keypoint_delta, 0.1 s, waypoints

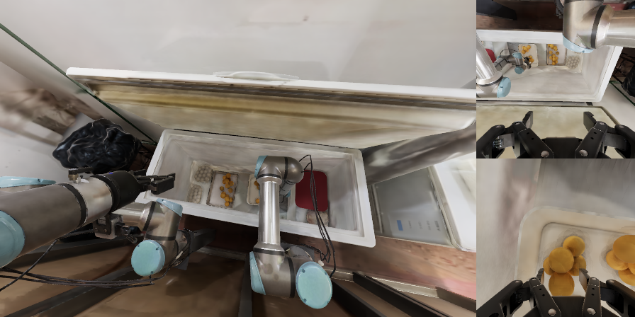R 89 1365 307, -9 99 4, 3 5 -100, 64. L -262 403 120, 7 87 49, -99 0 14, 87. Camera 1448, -7 92 38, 100 8 0

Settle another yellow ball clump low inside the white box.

R498516501501502460498498541
